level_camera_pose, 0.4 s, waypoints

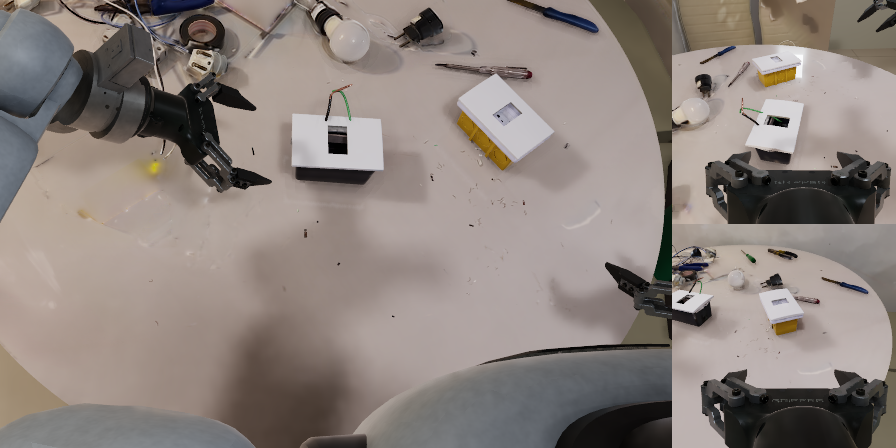R 497 715 354, -32 59 74, 92 3 38, 102. L 44 741 471, 80 57 19, 22 1 -98, 102. Camera 850, 16 88 44, 98 -18 0
R624679339468559574592503538102 L511685368580557519522501402102

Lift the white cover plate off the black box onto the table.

L520687379582557501501500400102
